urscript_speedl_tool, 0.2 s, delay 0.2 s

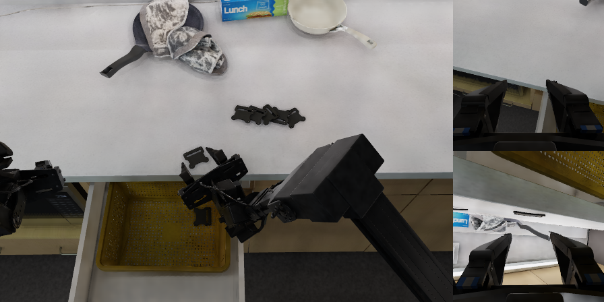R -83 806 446, -41 48 77, -84 13 -53, 59. L -407 722 380, -20 59 78, 97 0 24, 58. Camera 845, -2 87 50, 100 2 0

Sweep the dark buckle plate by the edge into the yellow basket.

speedl(in_tool([-0.005, 0.004, -0.004, -0.03, 0.02, -1.95]), a=5) # right
rq_move(24) # right
speedl(in_tool([0.000, 0.000, 0.000, 0.00, 0.00, 0.00]), a=5) # left
rq_move(31) # left
